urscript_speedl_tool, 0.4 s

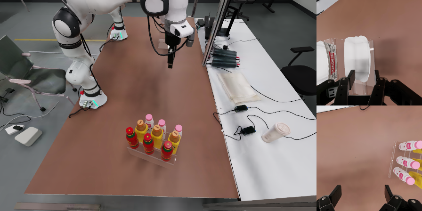R 72 465 631, 4 100 -1, -19 0 -98, 85. L 115 729 1445, 22 86 46, -17 50 -85, 40. Camera 930, 0 80 59, 100 0 0

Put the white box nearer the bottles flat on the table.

speedl(in_tool([0.000, 0.000, 0.000, 0.00, 0.00, 0.00]), a=5) # right
rq_move(2) # right
speedl(in_tool([0.003, 0.009, 0.055, 0.06, 0.03, 0.02]), a=5) # left
rq_move(135) # left
